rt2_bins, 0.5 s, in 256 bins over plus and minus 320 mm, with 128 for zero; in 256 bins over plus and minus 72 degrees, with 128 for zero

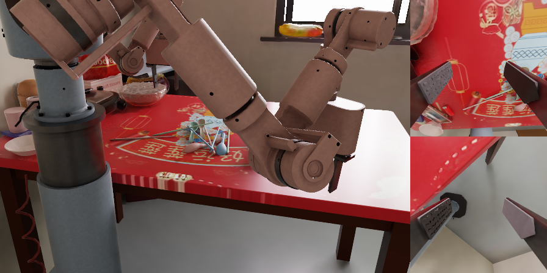R 444 -377 107, 3 3 -100, 18 -98 -3, 82. L 437 424 134, 3 3 -100, 67 -74 0, 82. Camera -105 -867 493, 45 81 -38, 87 -49 0

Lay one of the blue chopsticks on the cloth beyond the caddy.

0 137 247 116 145 100 207 1 128 128 128 128 128 128 0
